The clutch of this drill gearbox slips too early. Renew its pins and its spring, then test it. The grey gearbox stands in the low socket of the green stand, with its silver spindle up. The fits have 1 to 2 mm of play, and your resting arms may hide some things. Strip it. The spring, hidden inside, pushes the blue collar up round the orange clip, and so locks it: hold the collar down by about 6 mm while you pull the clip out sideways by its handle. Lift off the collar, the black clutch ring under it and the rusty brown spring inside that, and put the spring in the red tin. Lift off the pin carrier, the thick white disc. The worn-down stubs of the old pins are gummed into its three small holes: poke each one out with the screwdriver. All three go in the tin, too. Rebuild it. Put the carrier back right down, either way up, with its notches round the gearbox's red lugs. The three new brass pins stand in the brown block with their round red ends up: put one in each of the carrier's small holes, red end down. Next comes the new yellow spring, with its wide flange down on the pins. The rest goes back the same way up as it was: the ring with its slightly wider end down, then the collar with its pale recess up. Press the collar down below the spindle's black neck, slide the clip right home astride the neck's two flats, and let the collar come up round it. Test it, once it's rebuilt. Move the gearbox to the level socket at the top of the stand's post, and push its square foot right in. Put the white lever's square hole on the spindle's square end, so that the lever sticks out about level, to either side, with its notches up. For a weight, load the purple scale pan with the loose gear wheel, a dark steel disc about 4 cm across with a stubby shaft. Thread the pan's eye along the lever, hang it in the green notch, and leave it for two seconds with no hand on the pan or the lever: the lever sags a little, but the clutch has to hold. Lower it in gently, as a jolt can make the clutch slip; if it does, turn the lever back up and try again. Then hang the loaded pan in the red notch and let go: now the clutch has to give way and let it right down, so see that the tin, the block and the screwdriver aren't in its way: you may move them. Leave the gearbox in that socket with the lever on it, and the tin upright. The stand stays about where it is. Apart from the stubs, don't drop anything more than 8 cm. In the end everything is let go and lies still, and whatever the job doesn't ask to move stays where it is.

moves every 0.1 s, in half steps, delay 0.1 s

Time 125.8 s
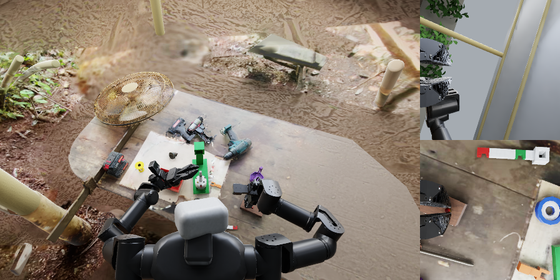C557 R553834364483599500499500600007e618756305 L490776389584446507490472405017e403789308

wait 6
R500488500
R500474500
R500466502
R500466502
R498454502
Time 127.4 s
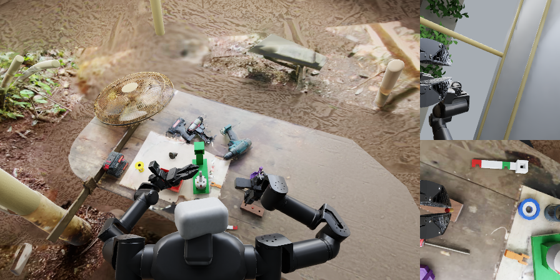C557 R550820365473596500500500600007e620751304 L490776389584446507490472405017e403789308

R471470522500508536494
R469470520500508536494
R471472518498510536494
R469472518498508536494
R471474518498508536494
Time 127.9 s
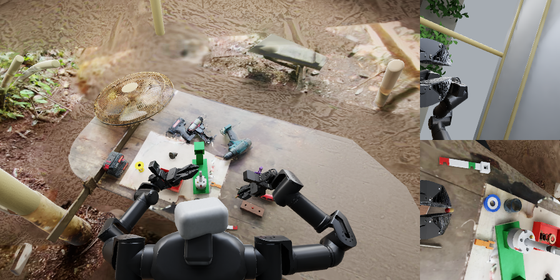C557 R540811369443582501505502600007e622750298 L490776389584446507490472405017e403789308

R469474518498508536494
R471476518498508534494
R467474518498508536494
R467474516496508536494
R467474516496508536494
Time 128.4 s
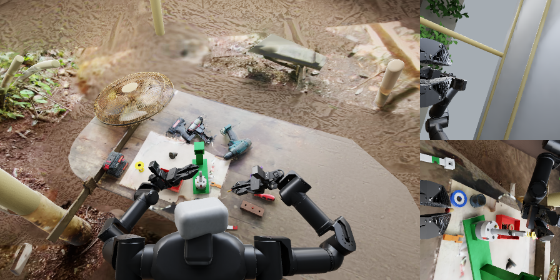C557 R531803373419559505510506599007e622754295 L490776389584446507490472405017e403789308

R465474518498508538494
R465474516498508538494
R465474516498506536494
R465472516498506536494
R465472516498506538494
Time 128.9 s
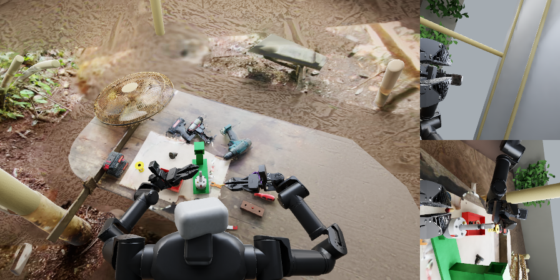C557 R522795377405529509513511599007e617765293 L490776389584446507490472405017e403789308

R465474516498508538494
R465474516496508538494
R465472516496506538494
R465472516498506538494
R463472514498506536494
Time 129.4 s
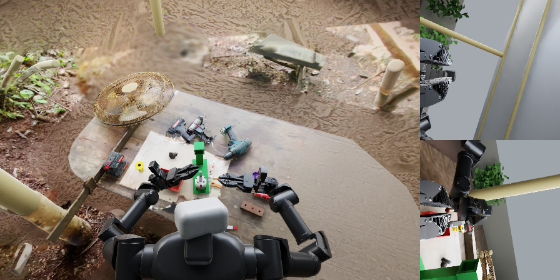C557 R513787382401496515514517598007e607779292 L490776389584446507490472405017e403789308

R463474512498506536494
R463472514498504538494
R461474514496504538494
R461472516498506538494
R463470514498506538494
